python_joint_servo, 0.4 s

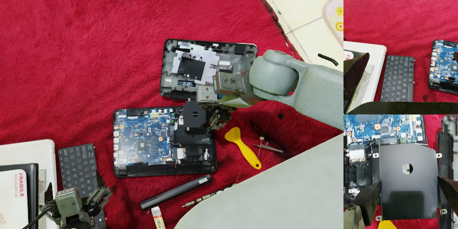R joints -58 47 -11 93 1 -33 -38, 342 -146 78, 16 40 -90, 92 -40 -1, 71. L joints 114 -74 -28 -122 -10 14 -2, 302 198 226, 80 -14 -58, -16 -99 1, 101. Camera 101 56 1192, 23 -11 -97, -43 -90 0
right.servo_j([-1.011, 0.817, -0.199, 1.621, 0.013, -0.571, -0.667])
right.gripper.move(0.071)
left.servo_j([1.998, -1.290, -0.492, -2.138, -0.171, 0.249, -0.033])
left.gripper.move(0.101)

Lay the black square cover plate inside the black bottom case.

right.servo_j([-0.934, 0.776, -0.162, 1.513, 0.052, -0.513, -0.762])
right.gripper.move(0.067)
